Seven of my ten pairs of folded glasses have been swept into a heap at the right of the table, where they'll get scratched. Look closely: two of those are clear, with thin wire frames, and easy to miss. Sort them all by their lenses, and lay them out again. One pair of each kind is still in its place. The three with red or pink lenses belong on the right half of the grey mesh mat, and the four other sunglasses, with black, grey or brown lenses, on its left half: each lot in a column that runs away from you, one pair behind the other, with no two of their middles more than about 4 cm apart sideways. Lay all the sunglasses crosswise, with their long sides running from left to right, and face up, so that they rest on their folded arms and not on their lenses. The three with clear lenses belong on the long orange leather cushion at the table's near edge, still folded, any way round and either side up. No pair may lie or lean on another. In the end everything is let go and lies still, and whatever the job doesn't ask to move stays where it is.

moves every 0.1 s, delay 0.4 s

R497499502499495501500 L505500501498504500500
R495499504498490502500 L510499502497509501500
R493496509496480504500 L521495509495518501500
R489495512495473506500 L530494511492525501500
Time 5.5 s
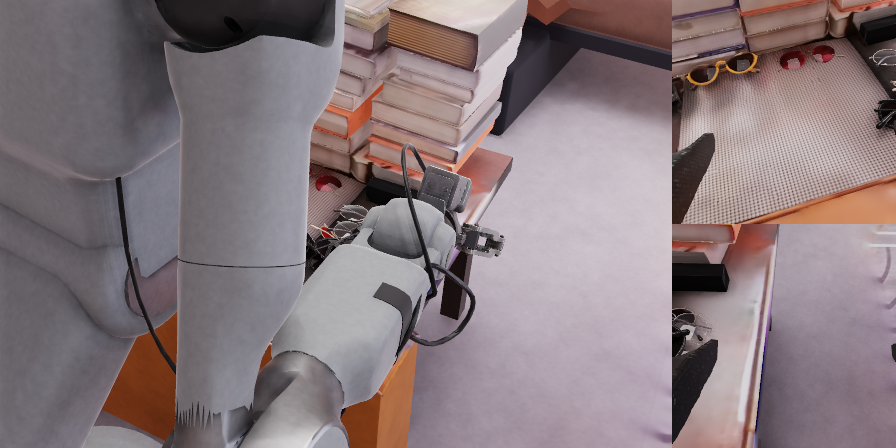C539 R548676466535559573590500456101e488621326 L440673504552555565576504435100e341601396

R492493513495469505500e592479506 L533491517492529502500
R489495514494467506500e595474518 L535493517491531502500
R490496513493467505500 L535493518491531502500
R490496514493467506500 L535495518491530502500e513500611
R492497513494472505500 L535496518491530502500e527497606
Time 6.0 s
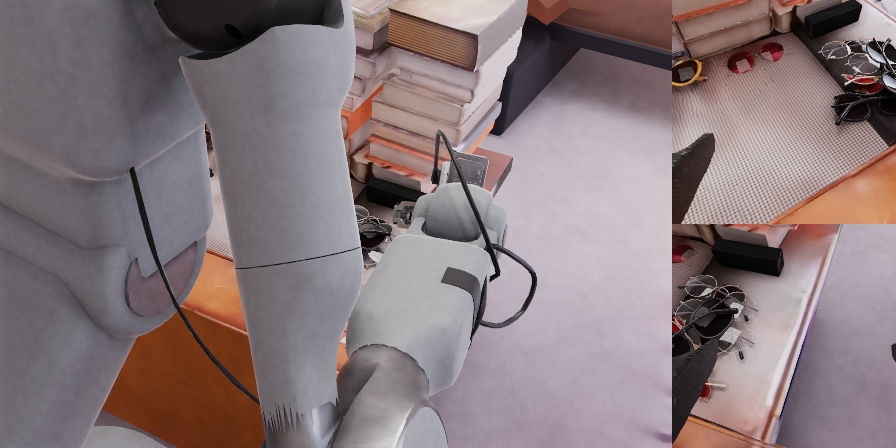C539 R540675471499565576599509493101e510617329 L452673504569564534549494413100e336604419

R497498512496477504500 L533498517491530503500
R496500509497484503500e528491534 L529498517492525502500
R501501506498490501500e520492525 L525498517494520502500
R500500502499495501500 L518500511496514501500
R502501501 L514499509497510501500
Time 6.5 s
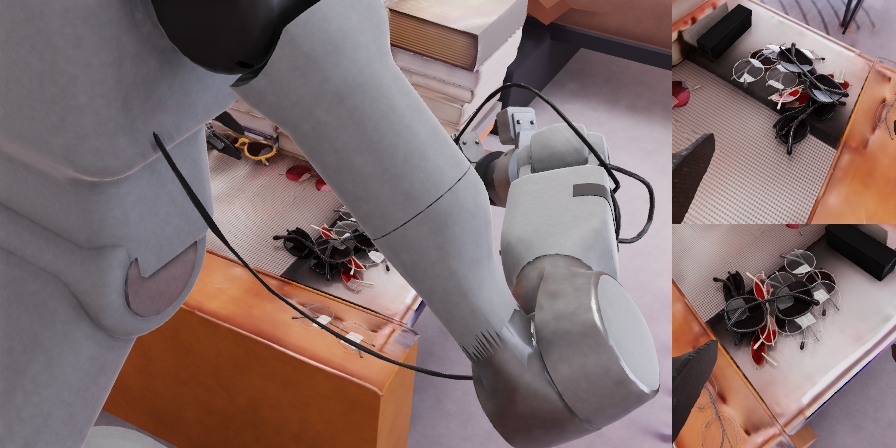C539 R532672476454569556587521545101e543608344 L470670508572567480495476403100e343607465

L506501505498505501500e514494517
L504500504e504495509
L499501502
hold
hold
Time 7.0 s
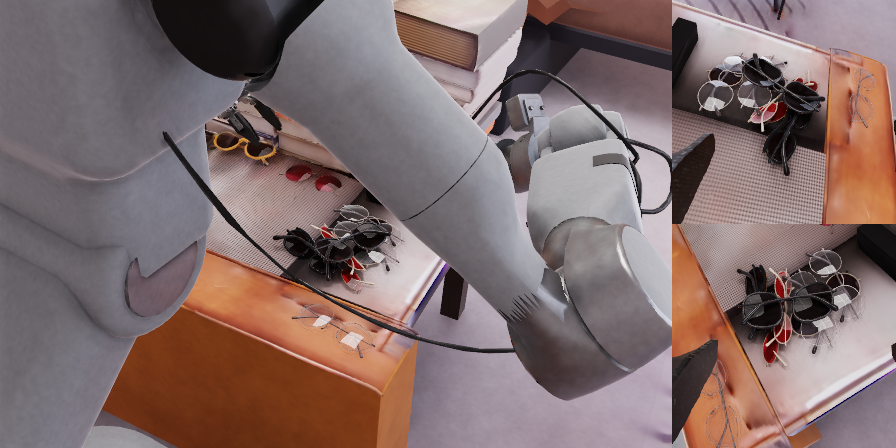C539 R532672478449569551582523552101e549606352 L479669512564565459473469409100e359608486

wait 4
R496502501500494497467
R492504503501489494467
R486506507503480489475
R482510508504472485493
R478511511505467483500
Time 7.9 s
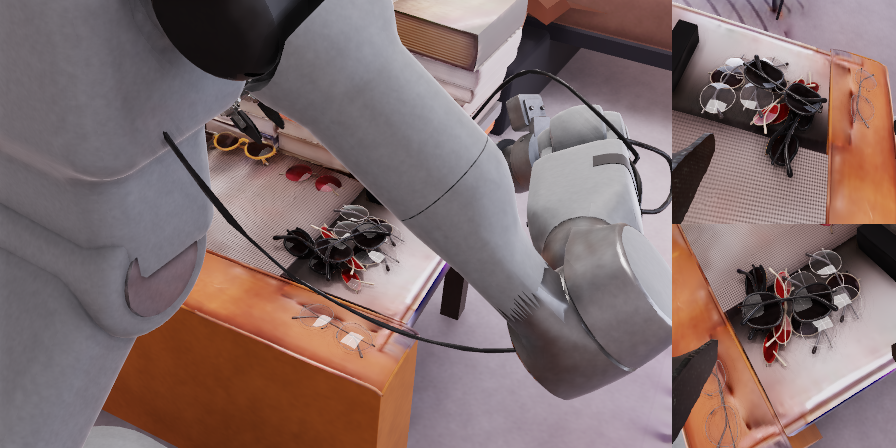C539 R532673478448570549581522554094e550606355 L478669513563566459473469409100e360607488

R477512512505465482500
R476512512505464482500
R477512512505464482500
R477512511504464481500e507488549
R476513511504464481500e505486549
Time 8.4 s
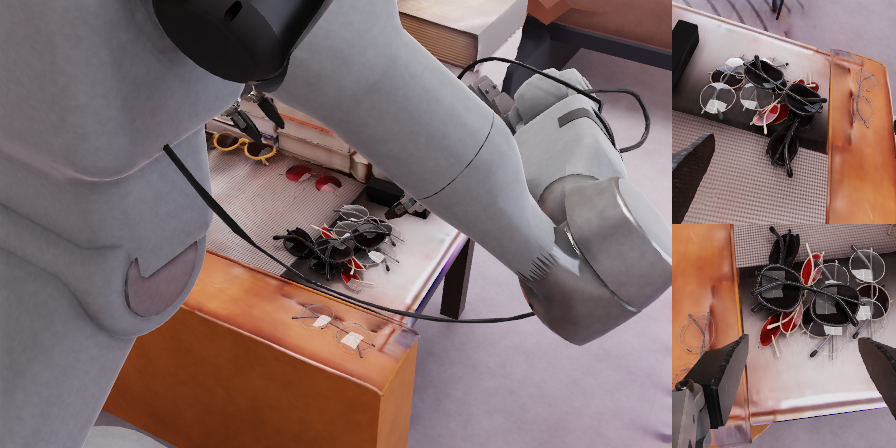C539 R522679481449581528547499588069e554605370 L478669513563566459473469409100e360607488

R477512511505463481500
R476513510505464482500
R480510508504471485500
R482507506503476488500e499485532
R489505504502483491500e503482526
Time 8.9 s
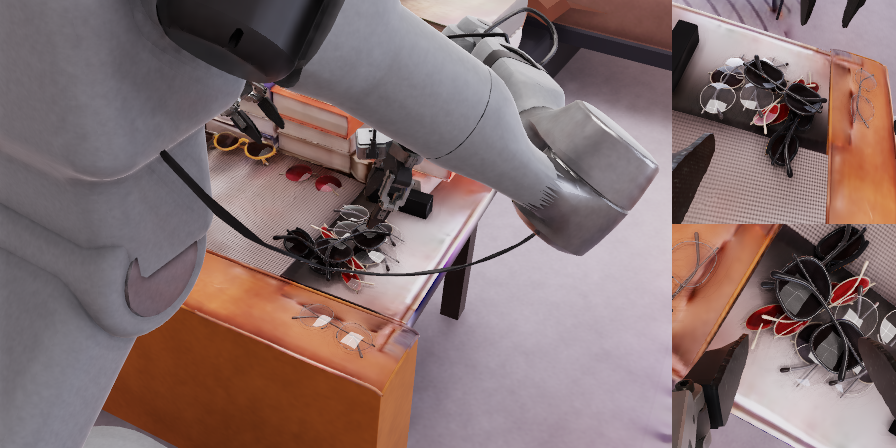C539 R511686487468595508481485597069e555601393 L478669513563566459473469409100e360607488

R493504504502487493500
R496502501501493497500
R496500500
hold
hold
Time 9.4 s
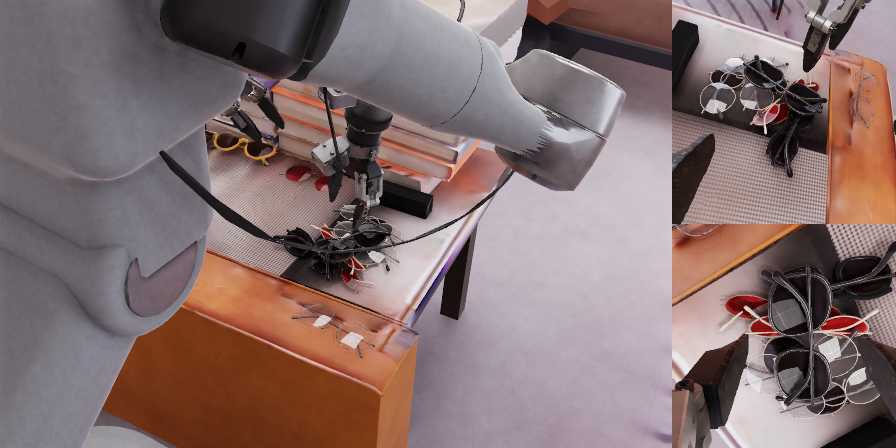C539 R504690490486599504443489581069e554598408 L478669513563566459473469409100e360607488

hold
R498508501
R497516501
R495530499
R494539498e490507508
R494538497e491506508
R498531497
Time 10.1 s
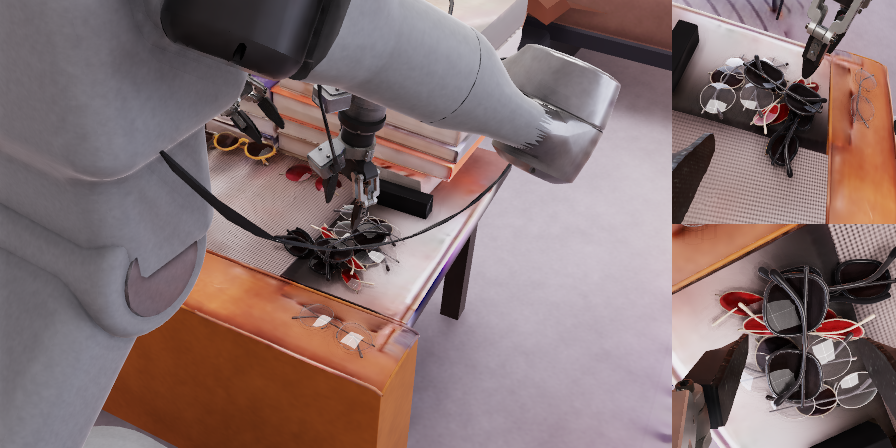C539 R503692491486599505441488580069e552598410 L478669513563566459473469409100e360607488

R499520499
R499514497
R500507499500501500470
R499504499500500500470
R500502499500500500478
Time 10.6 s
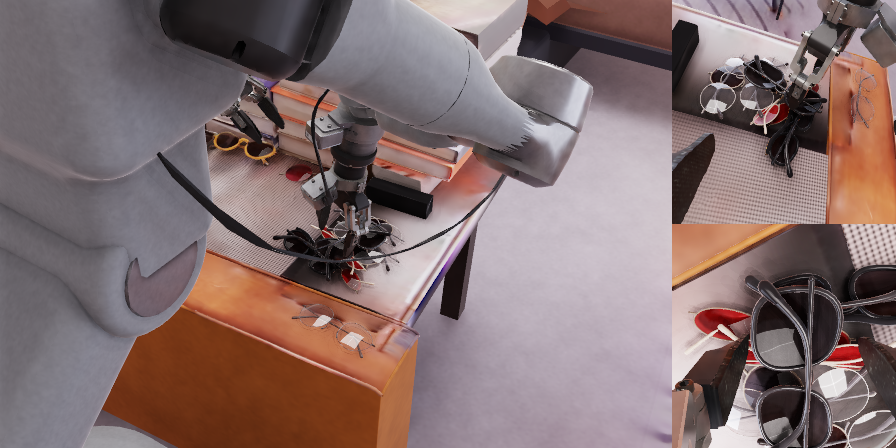C539 R500707491486599504441488580069e549601412 L478669513563566459473469409100e360607488

R500502499500500500485
R500494499499500500485
R500486499499500499485
R500471501
R500461503
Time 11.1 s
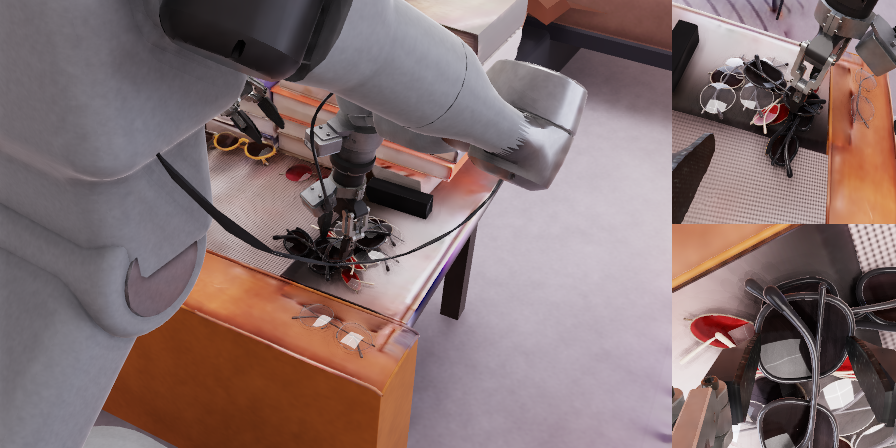C539 R500708491486599505441488580054e548601412 L478669513563566459473469409100e360607488

R500467504
R500477503
R500489500e507489501
R501495501e505491502
R502499501
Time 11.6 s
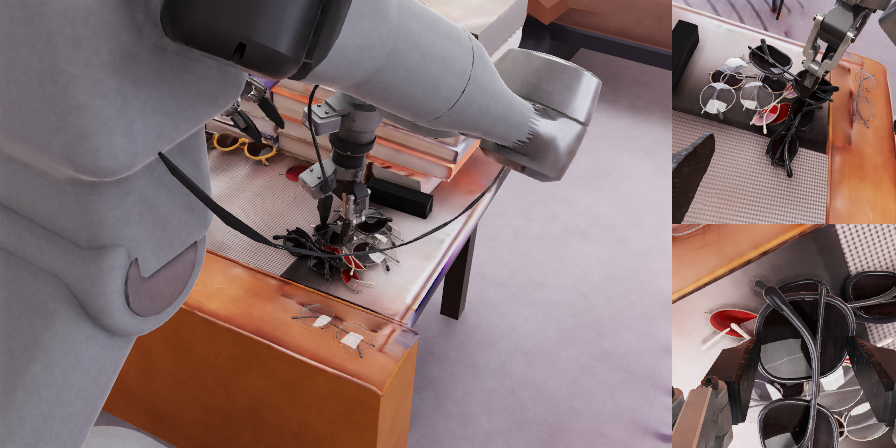C539 R500696490487599503441489580054e551598412 L478669513563566459473469409100e360607488

hold
hold
R500495500500504505490 L502499496500501496470
R499490500500506509490 L503497493500502491470
R499482501499510515490 L506495484500504482478
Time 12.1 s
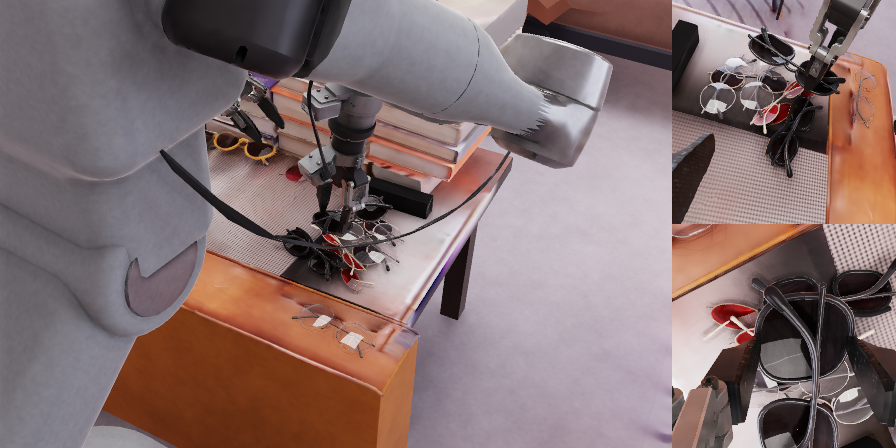C539 R500694490487599504441489580054e553595412 L478669513563566459473469409100e360607487

R495476501498513520490 L510493478500506475494
R499472502498517524490e513496474 L510493473500507472500
R499470502498519527490e512498471 L510493474500507471500e509516486
R501470502497519527490 L509494478500506475500e512513492
R499470501497519527490 L507498481499505480500
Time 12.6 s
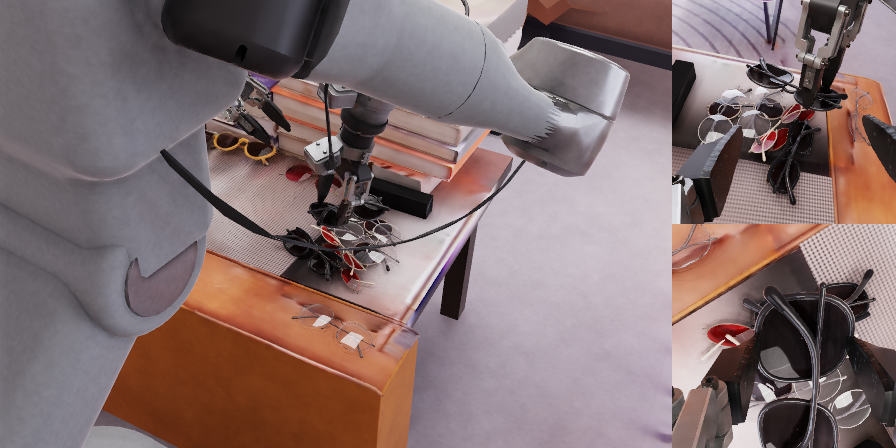C539 R497686490467594505455480587054e556595406 L482665507575549455460479411071e360610484

R498470501497519527490 L506499487499503487500
R499470500497519527490 L504501493499502492500
R499470501497519527490 L501499498500501496500e501495507
R498471500497519527490 Le496491511
R498472500497518526490 L499502499
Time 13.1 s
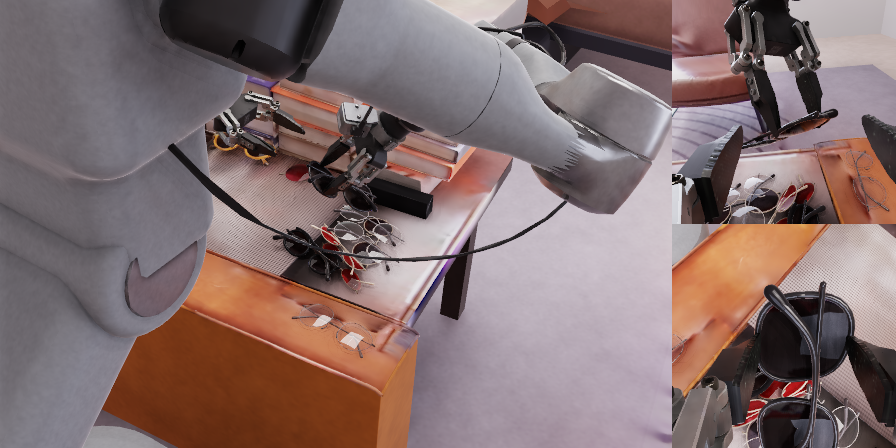C539 R495669491429568518498473596054e560596392 L486661497583516446446499416071e364616479

R497472499497517526490 L501501498
R496476499498514521490
R497483497498511516490 Le497493508
R497486498499507512490 Le496491509
R497489498500506510490e492509487 L499501499
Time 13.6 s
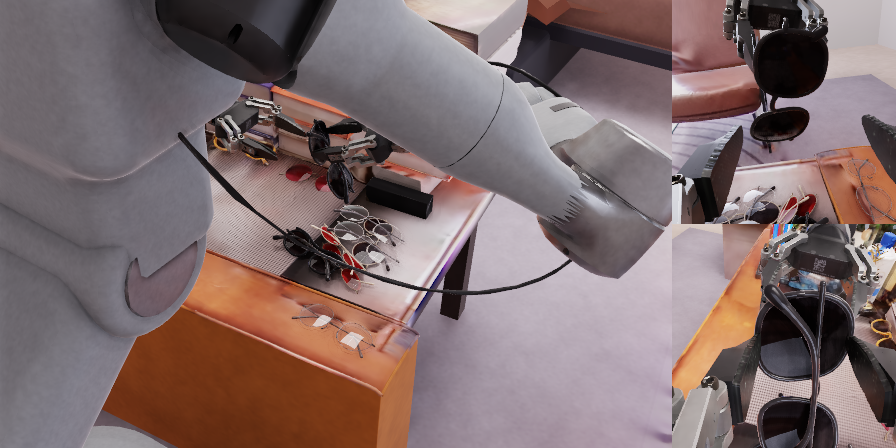C539 R494652493415531542541487591054e558600377 L486662496583513446445501416071e365615481

R498494500500503506490e494507492
R499498499
hold
hold
hold
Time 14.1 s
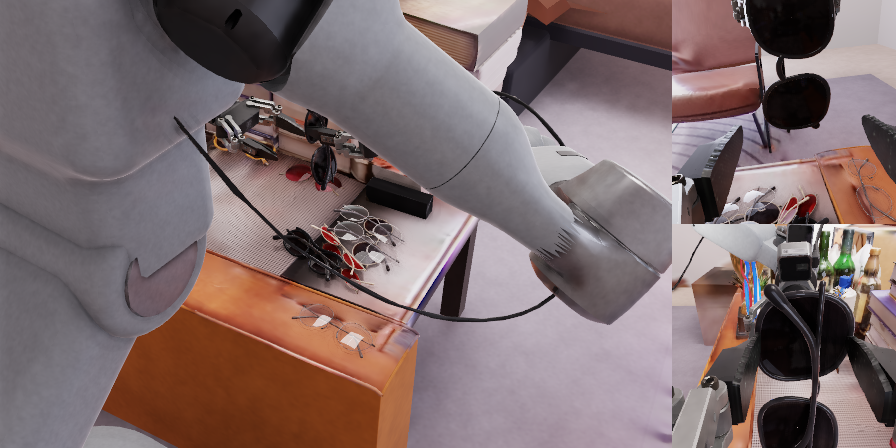C539 R493646492416514553553499584054e556603369 L486661496583513446445501416071e364614482

hold
hold
hold
L505501496
L510502493
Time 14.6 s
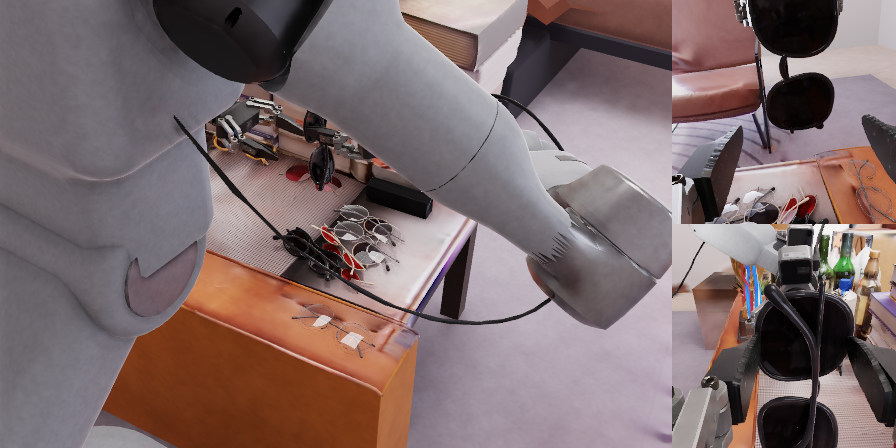C539 R493646492416514553553499585054e555603369 L486661496583513446445501416071e365614482

L519504484499500500500
L525506479498499499500
L523505479
L517505483e507504500
L511502491e505500503
L507501493
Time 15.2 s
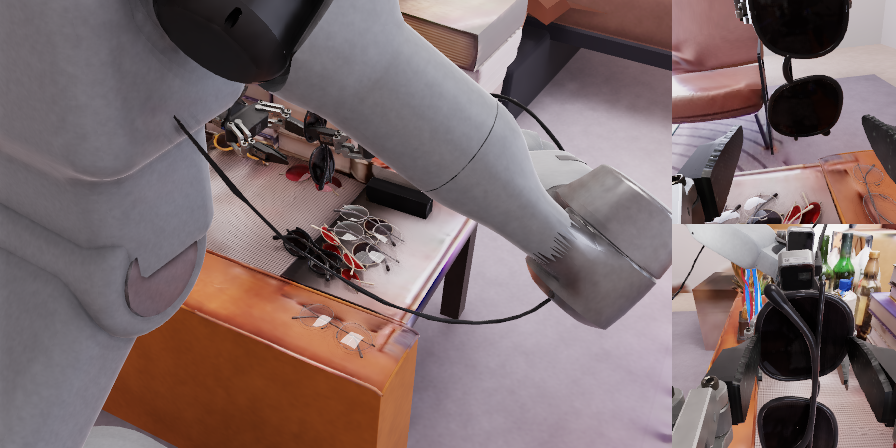C539 R493646492416514553553499585054e555603369 L493662492584512447447501416071e366615482

L504500497499500500468
L502501497499500500468
L501501499499500500476
L501501499500500500484
L500501499500500500484
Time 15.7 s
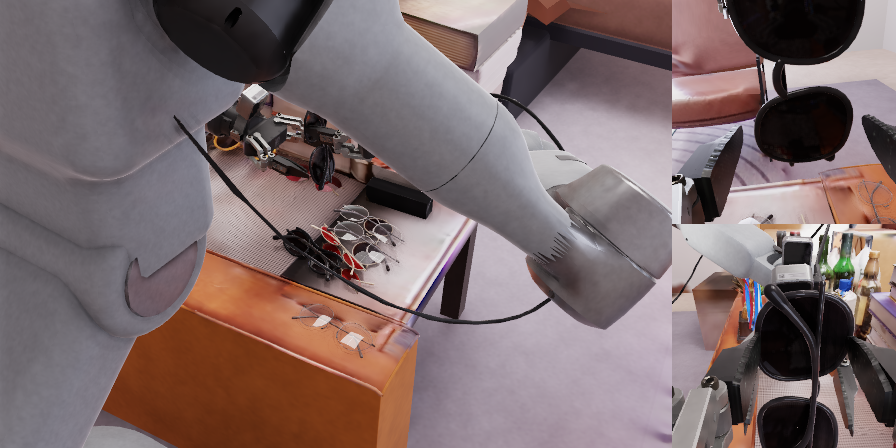C539 R493646492416514553553499585054e555603369 L498663488584512447446500416063e369617481

L500501499500500500484
hold
R499500500500500500519
R499500500500500500519 L501500499
R499500500500500500516 L500500499
R500500500500500500505
R507499495 L492500505
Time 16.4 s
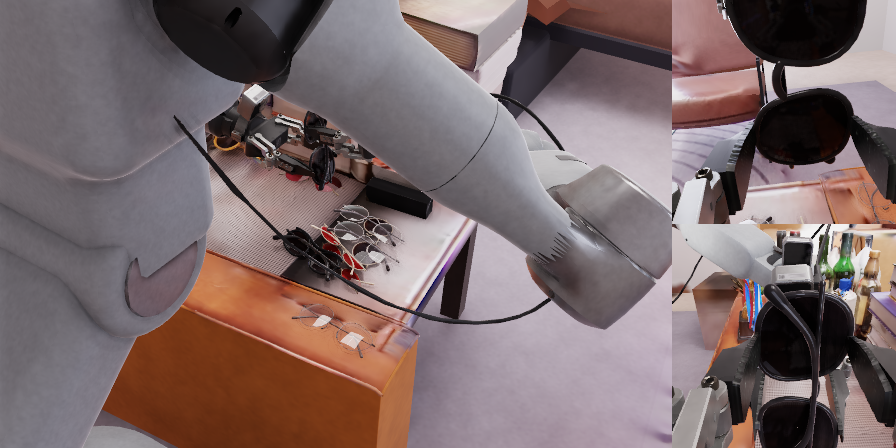C539 R493646492416514553553499585056e555603369 L499663488584511447447500415055e369617481

R514498491 L485499510500500501490
R513514491496504490484 L474508528506499511490
R507530494492508482484 L467517540512499520490
R492536495489508478487 L465516549517500524490
R482541499487509476500 L466517548517500525490
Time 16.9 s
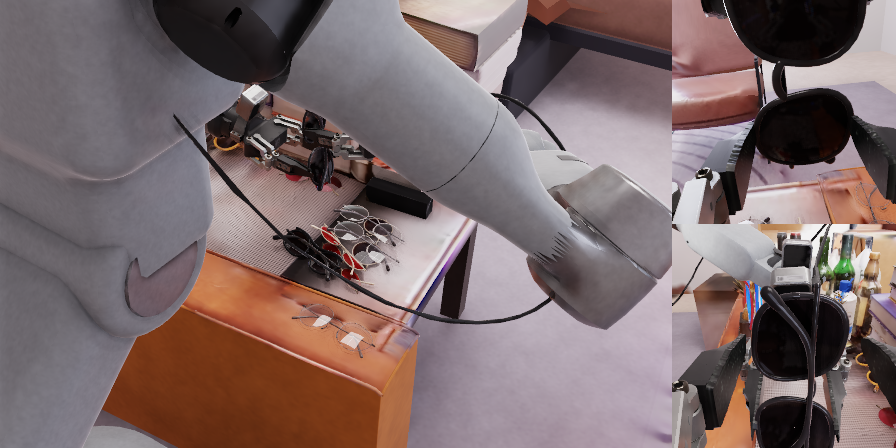C539 R495645491416513553553499585072e556602367 L496663488584511446446500416055e367614483

R478540501488509475500 L466517549517500525490
R478539501488508475500 L466519548517500526490
R478539503488508475500 L466518549518500526490
R477538504488508475500e483530530 L466517549518500526490
R477539503488508475500e500506561 L466518549517500526490
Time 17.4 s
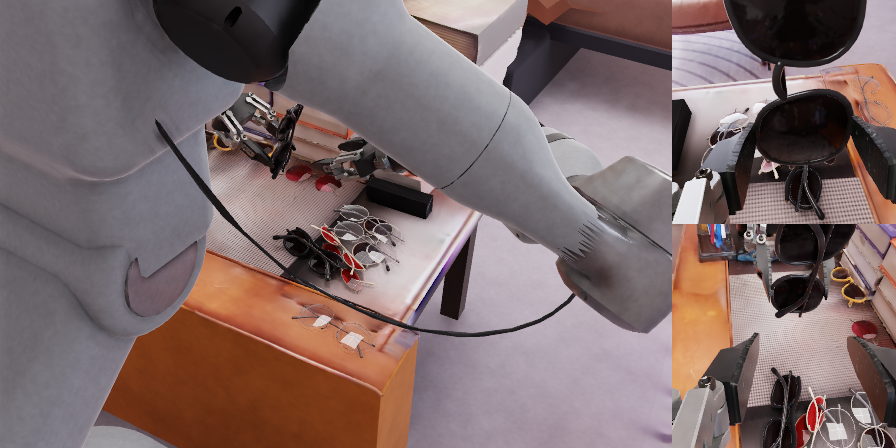C539 R496666492442555559566490574056e558598364 L478675510569558456448498415055e360602491

R478539503489509476500 L467518548516500526490
R488537501489506476500 L467519548516500527490
R504540498488506473500e491430639 L466520548517500527490
R517538495490505474500e478447610 L465520548517500526490
R520528498493503478500e473465577 L464520548516499527490
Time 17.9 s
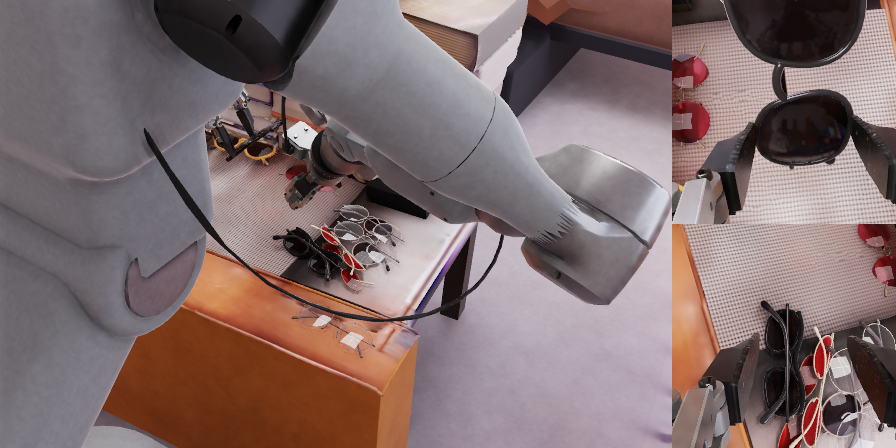C539 R484684495478582552572478566056e555600386 L459687535531593481449499414055e364593501

R514512502497500489500 L470529540513499522490
R506504501499500497500 L478538531510499517490
R505502499e496485514 L484540516505499510490
R503502499e494481518 L493536506502499503490
R504500502 L495525501
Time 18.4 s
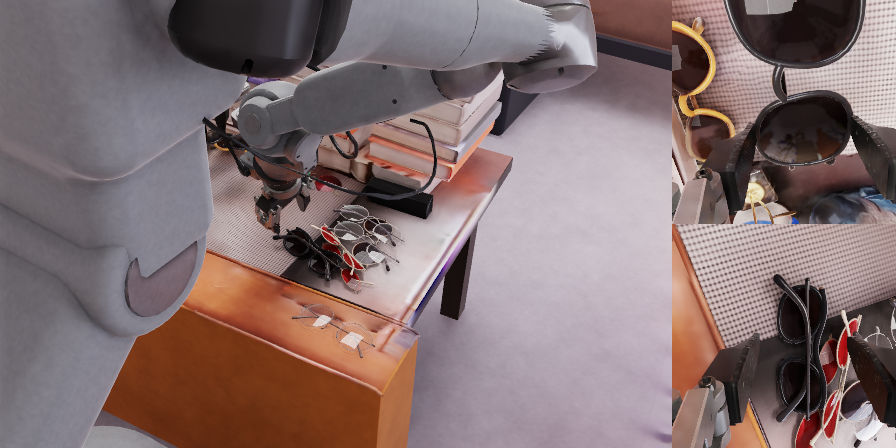C539 R483696495505591542569466564056e552581427 L443699558486599509449501414055e378592507

R504501500 L495516499
R501501499e493483516 L499506501499499500514
Re490478521 L500502501500499500513
R503498503 L499500500500500500511
R503501499 L500500500
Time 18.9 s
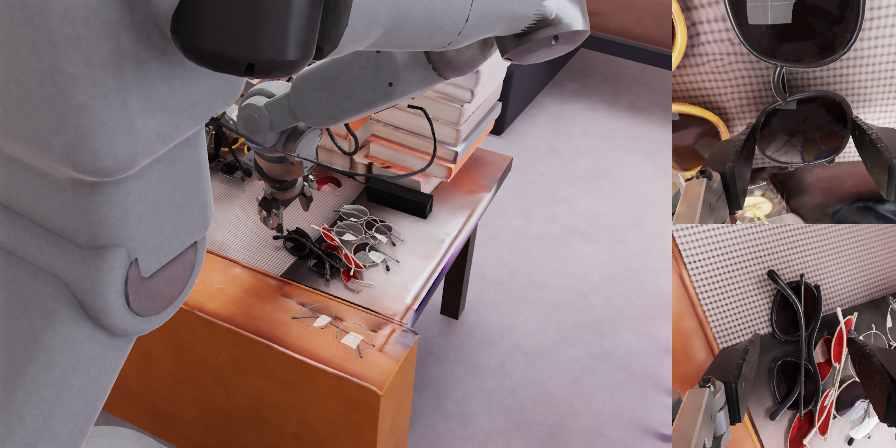C539 R485697495506591542569466564056e550576432 L438714562478597514449501414055e388597507

R501501499
hold
hold
hold
hold
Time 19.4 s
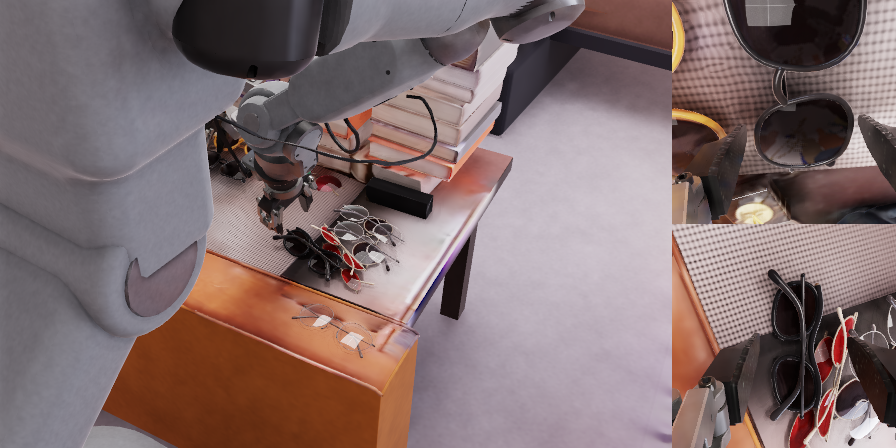C539 R485697494507591541569466564056e548573435 L439714562478597513449501414067e389598506

hold
hold
hold
R501507503 L502491499
R501514507 L504482498
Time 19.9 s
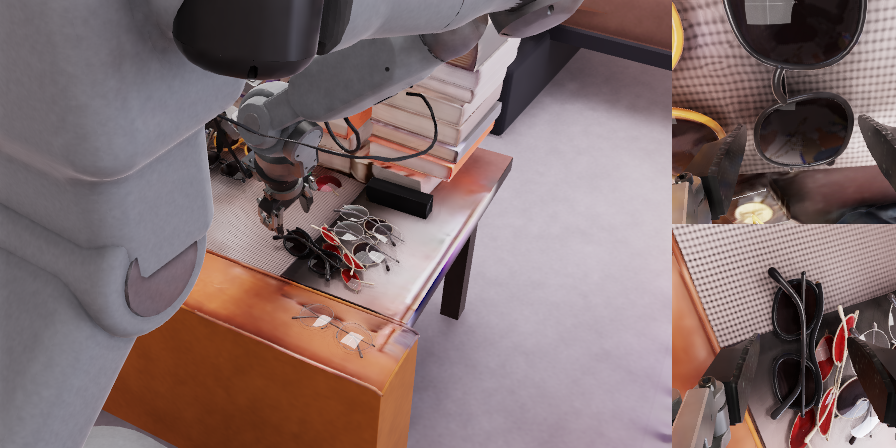C539 R485697495506591541569466564056e547572436 L439714562478597513449500414067e388597507

R502524509 L506470499
R502530511e485513509 L506463500
R503526509e486511508 L505467501
R503522509 L505475501
R502522508 L504481500
R501517505 L502488501
R502510503 L502495501
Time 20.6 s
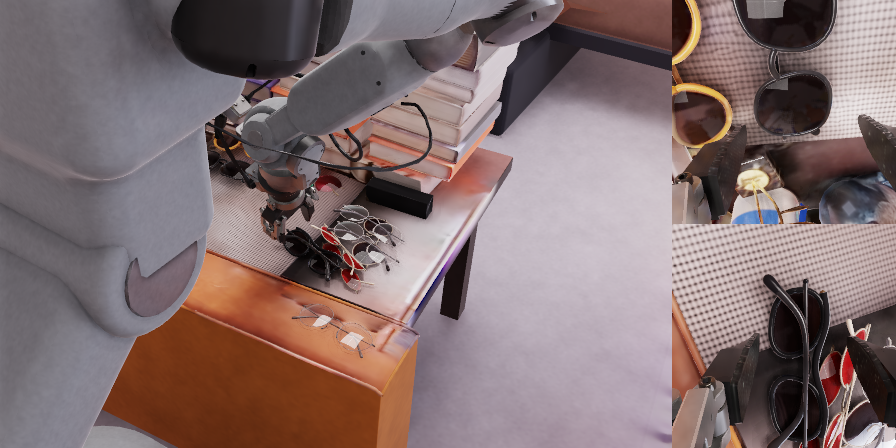C539 R485707500506591542569466564056e543576439 L439702561478597513450500414067e384593509

R500507502
R499507501
R499505499499500500468
R499503499499500500468
R500502498499500500476e502505495
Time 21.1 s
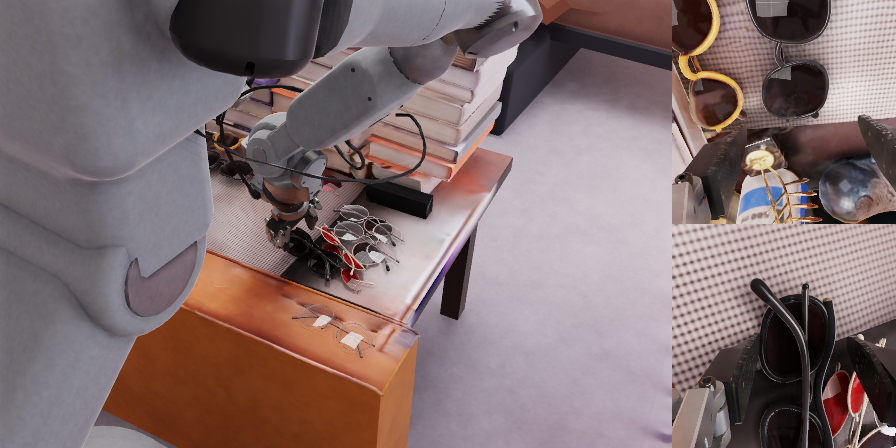C539 R486713503507591542569466564056e540579440 L440697561478597513449500414067e382590510

R499501497499500500486e503505495
R499494497499501501486 Le502495503
R499486497500500501486 Le502494504
R500479500 L500499502
R499478501
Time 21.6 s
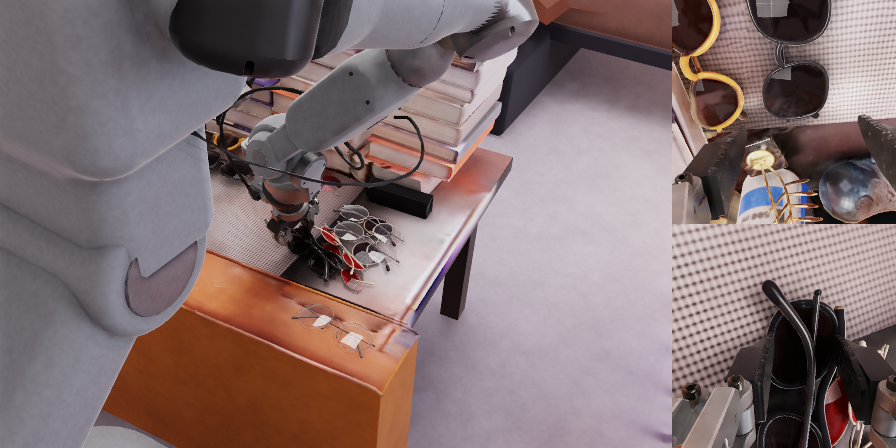C539 R486714503507591541569466564038e540580440 L440697561478597513449500414067e382590510

R498480501
R499484501
R500487500
R500490500e500489504
R499490501e499489505
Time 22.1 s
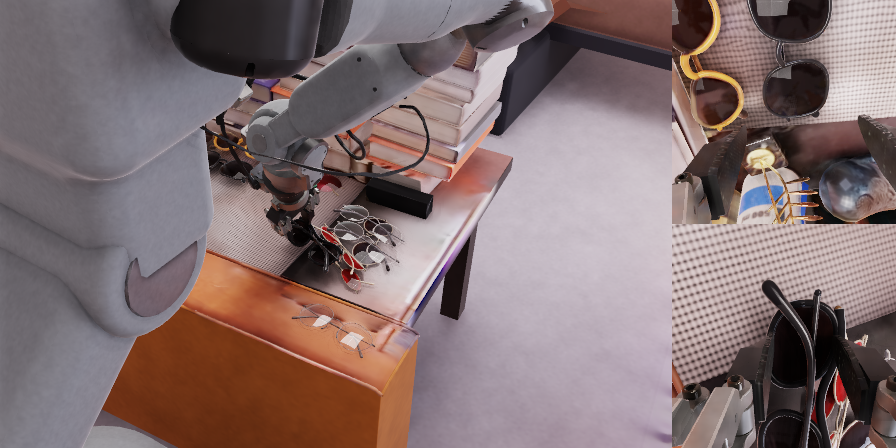C539 R486706502506591541569466564038e543576439 L440697561478597513449500414067e382589510

R500491501
R499491500
R500492499
R500494500
R500497501e498496503
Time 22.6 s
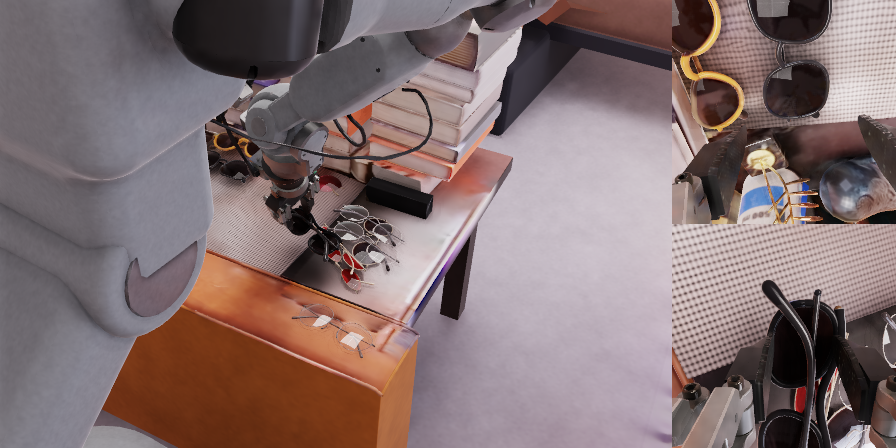C539 R486701503506591541569466564038e544572440 L440697561478597513449500414067e383589511

Re498497503
R500498501
hold
hold
hold
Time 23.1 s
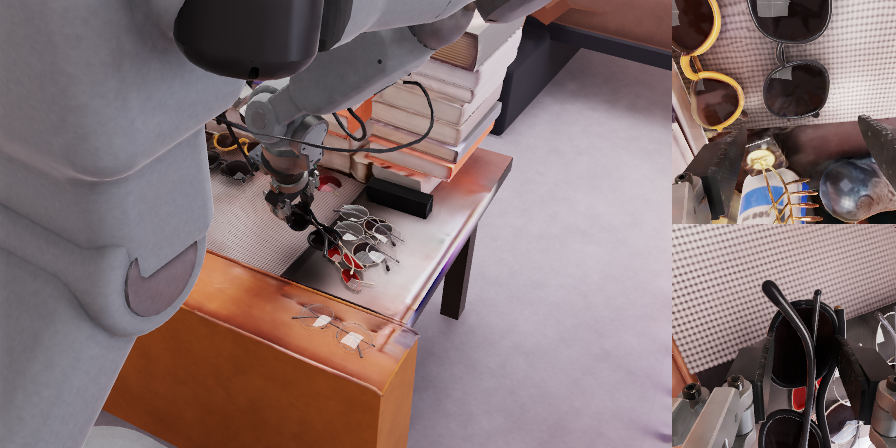C539 R486700502506591541569466564038e545569440 L440697561478597513449500414067e382589511

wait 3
R501495500501501505490 L504496493498499499496
R502490499503501510490 L508493487496498497500
R506483498505502517490 L518485473491496493500
R505478496506502523490 L524478461488494490500
R510474494507503527490 L529474454486494488500
R510471494509503529490 L530473450485494487500
R512471493509503531490e531508437 L531473449483493486500
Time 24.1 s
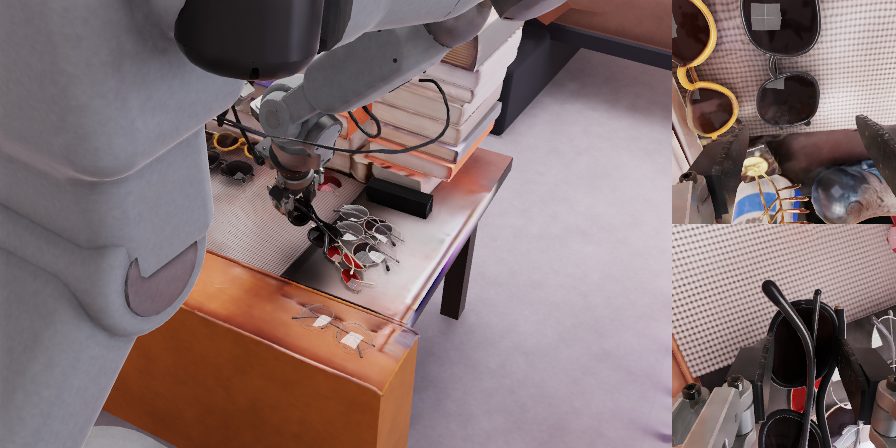C539 R486695503493589545574474562038e551567432 L443694555482598506452496412064e381588510

R512473493508503531490e522516440 L531473449482492485500e484496497
R514473496508504531490 L529474452480491484500e482497495
R513472497509504531490 L525475455480491484500
R515473496509504530490 L523478460479490482500
R515475496509504530490 L520481462477490482500
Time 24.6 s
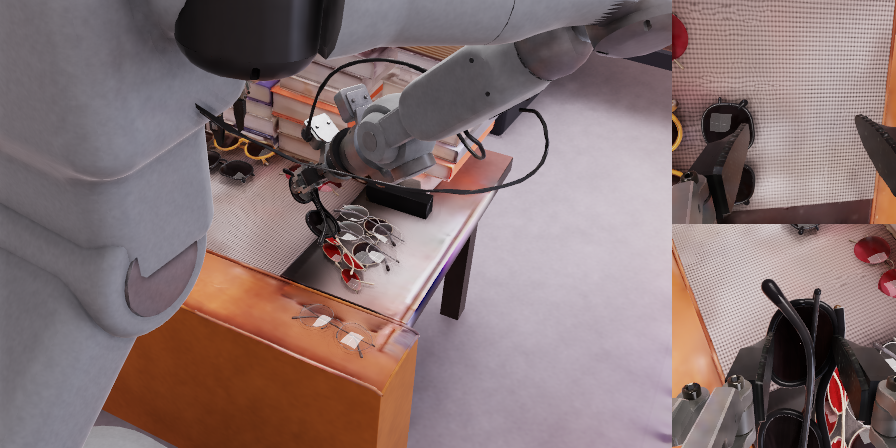C539 R489680500452566558581508558038e566567408 L459681530508597476462480410064e374589508

R514474497509504530490e491540476 L516484469477489482500e483510486
R514476496508504530490e486544477 L515487473477489482500e485509487
R515476496508504530490 L510491476478489484500
R514477497508504529490 L510492476477489484500
R510482498507503523490 L511491477477489483500
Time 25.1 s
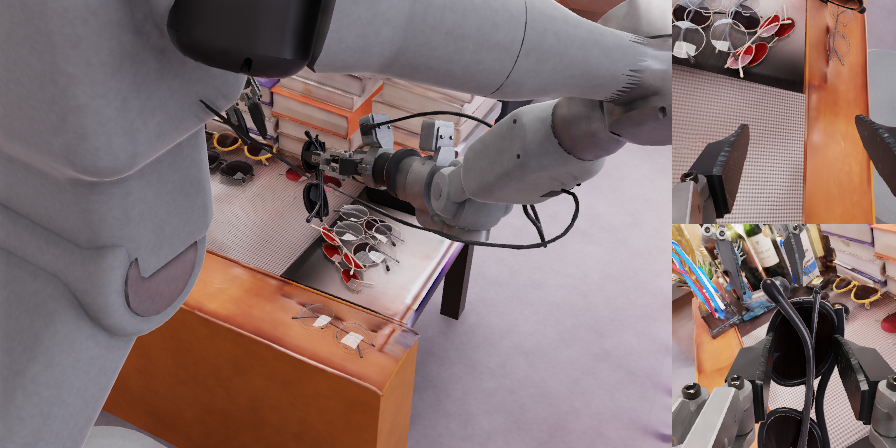C539 R493663498429521568569543559038e567580392 L473668509543572446467457416064e366593502

R508487497505503518490e481531491 L511491477477489483500
R506490498504502514490e484525490 L509494480481491486500
R505491499503502512490 L507495483484493489500e502516486
R503496501502501506490 L505496489489495492500e502508493
L502500491493497495500
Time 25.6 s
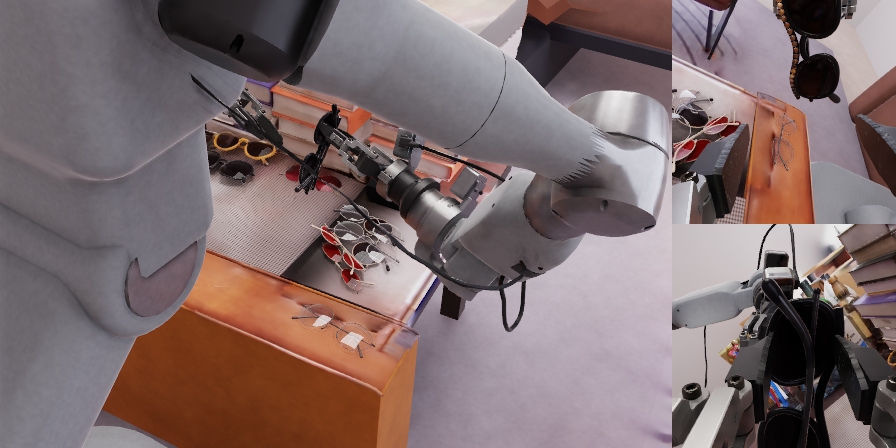C539 R498650496433479571547562563038e560597387 L479660498571529436465436432064e362601494

L501501495497499498500
Re498503496 L500501497
Re498503496
hold
hold
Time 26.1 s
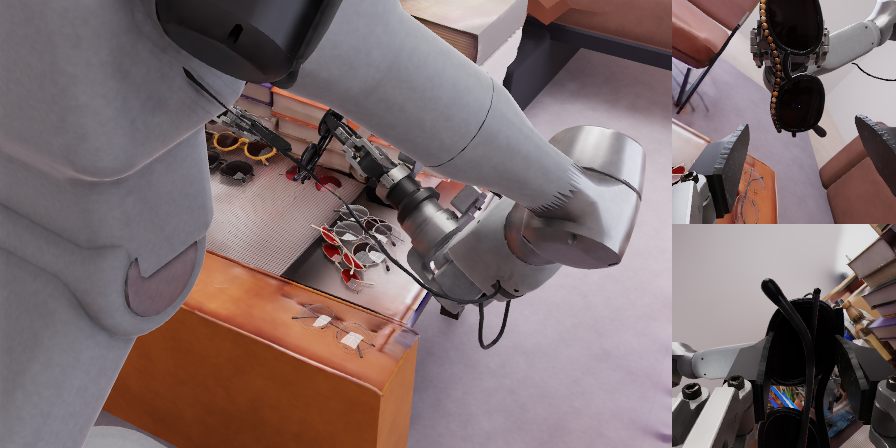C539 R499648496436470571541564564038e556603385 L482659493579508439461430440064e363607489

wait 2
L504500496
L509500492501499500500
L518501484
L524500478501498501500
L522499479
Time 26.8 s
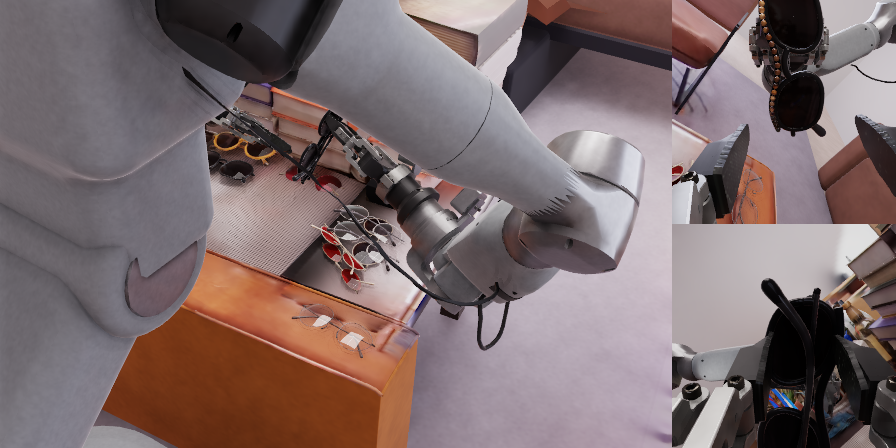C539 R499648496436470571541565564038e555604384 L482659493579509439461430440064e363608488

L516498483
L511499490
L507500493
L503501496500500500460
L501501497500500500460
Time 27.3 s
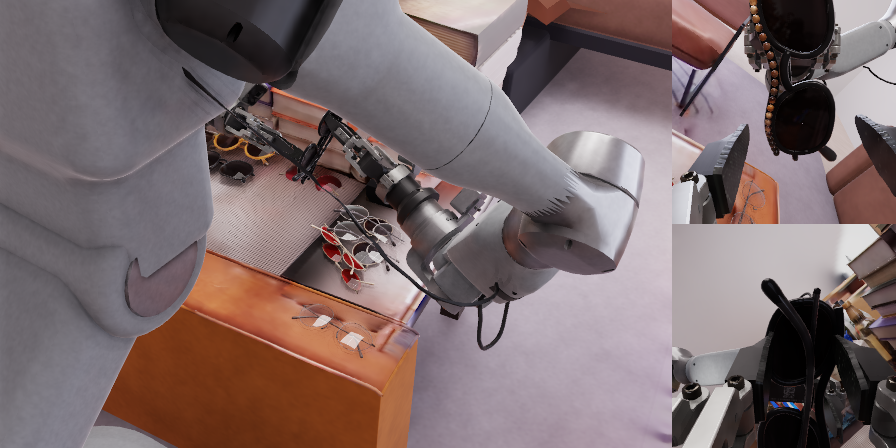C539 R499648496436470571541565564038e555604384 L491659486580511441464431438064e363609487

L500501498500500500469
L500499497499500500487
L500499497499500500487
L500499497499501500487
L500499497
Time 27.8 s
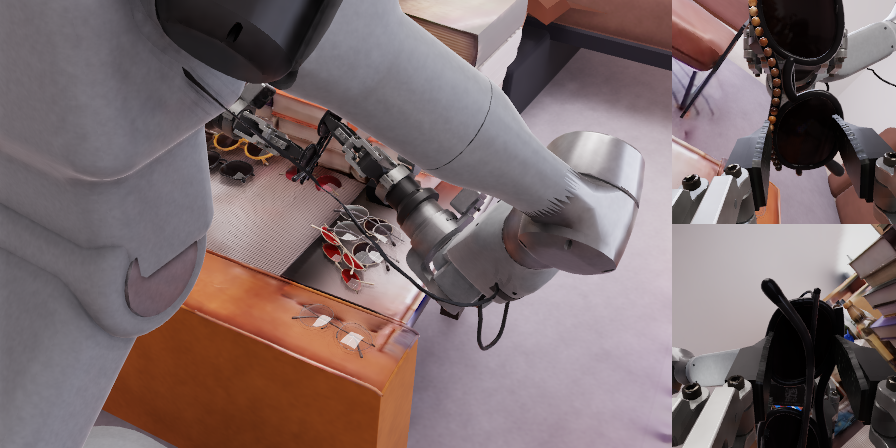C539 R499648496436470571541565565038e555604384 L493660485581511442464431437036e364610486

L500499497
L500499497
L500499498
R501500500500501500522 L501499497
R501500501500501500522 L501499497
R501499501500500500518 L501499498
R500498499500499501505 L500501503
R506501492 L492501510
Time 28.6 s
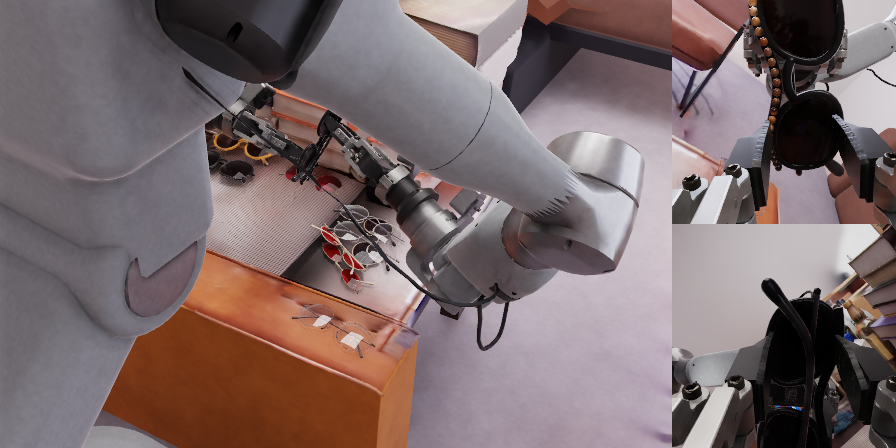C539 R499648496436470571541565564041e555604384 L493660485580511442464430438036e364610486

R512505486 L485500515502499501490
R515519488496497489506e507492488 L472511529511503507490
R515529493493494479506e514482492 L462521538520508513490
R516527504492492473505 L458525548525510516490
R510526509491490470500 L457527549526510517490
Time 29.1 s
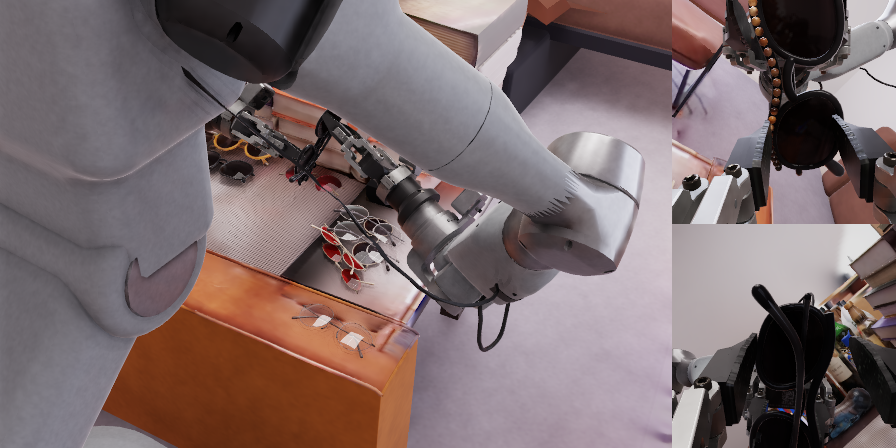C539 R501648494436469571540565565059e557602384 L491660485580511441464430438036e363608488

R506525510491489470500 L457527549526511518490
R505526509491489470500 L456526548527511518490
R505527509491489470500 L457525547527511517490
R505525509491489470500e508476516 L457526546526511517490
R504525509491489470500e505480520 L457526545526512518490
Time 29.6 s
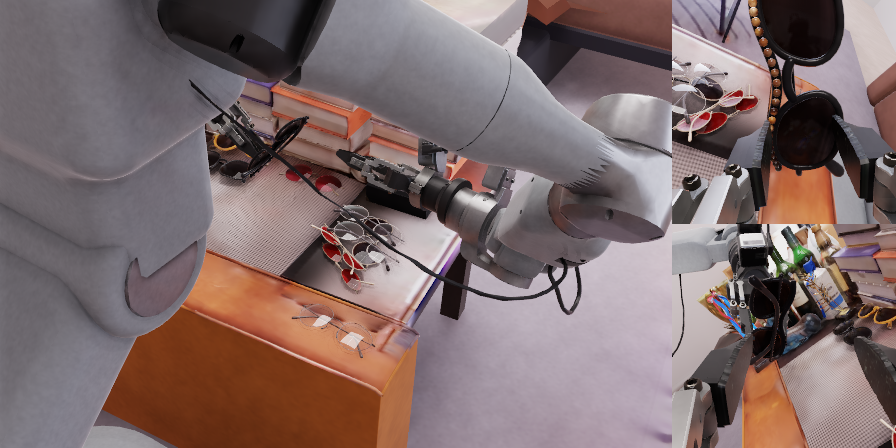C539 R506665494422515561559551562064e563591385 L469674505559556442468450419036e359595497

R502523511491489470500 L457526545526512518490
R503524511491488470500 L458525544526511517490
R503525509491488471500 L457526544526511517490
R503522507492491476500 L464533535521510515490
R501517505494492480500e491495529 L472540526516508512490
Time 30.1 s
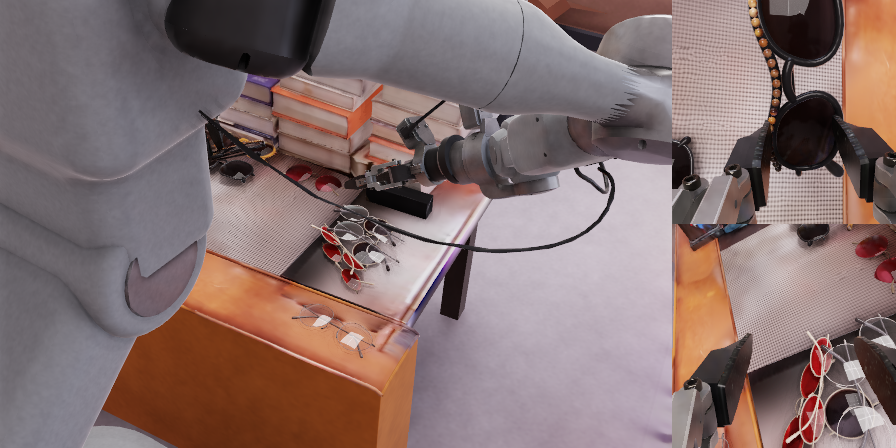C539 R511681498436565540569527567064e567579395 L446688529524592470461481410036e359586503

R503514503495494485500e492498521 L485541512508504506490
R500509503497496490500 L492540502
R502505503499498494500 L496528500
R502503499 L496518500
L498508501500500501524e502508497
